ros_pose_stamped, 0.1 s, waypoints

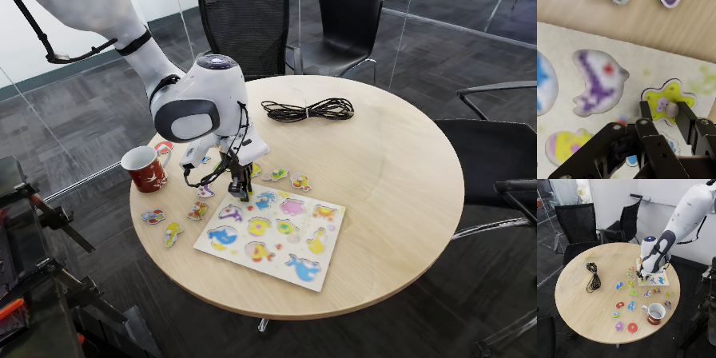R 577 -49 20, -2 0 -100, 78 63 -1, 30. Camera 341 -493 589, 39 56 -73, 75 -65 -9
pose: {position: {x: 0.5772, y: -0.0488, z: 0.0204}, orientation: {x: -0.430, y: -0.903, z: 0.002, w: 0.008}}
gripper: {position: 0.0298}

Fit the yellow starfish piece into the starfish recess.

pose: {position: {x: 0.5685, y: -0.0466, z: 0.0584}, orientation: {x: -0.431, y: -0.902, z: 0.003, w: 0.014}}
gripper: {position: 0.0297}
